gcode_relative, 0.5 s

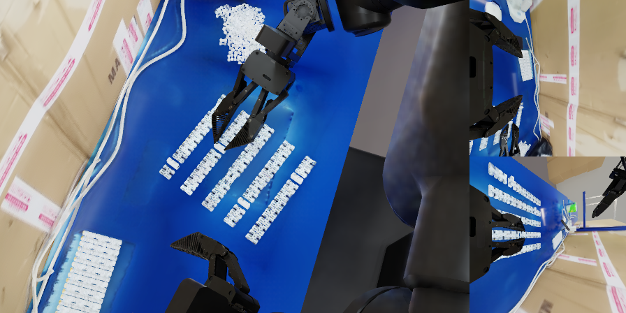R 250 -50 15, 29 86 -41, 95 -32 0, 19. L 264 211 200, 80 -16 -58, -16 -99 4, 95. Camera 131 246 987, 9 -27 -96, -95 -32 0

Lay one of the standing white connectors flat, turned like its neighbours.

T1 G91 G1 X0.2 Y0.1 Z9.8 A0.0 B0.0 C0.0 S16.0
